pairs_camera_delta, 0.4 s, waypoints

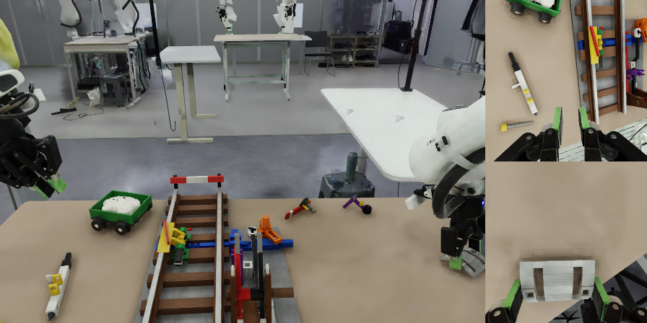R 499 222 797, 16 96 22, 82 -25 51, 76. L -342 48 644, 41 72 56, 91 -37 -20, 20. Camera 557, -1 -90 -43

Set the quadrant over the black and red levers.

R: position x=-39 y=-33 z=-27 rotation rx=+0.3 ry=+2.5 rz=+0.9 grip=-41 | L: rotation rx=+0.0 ry=+0.0 rz=+0.0
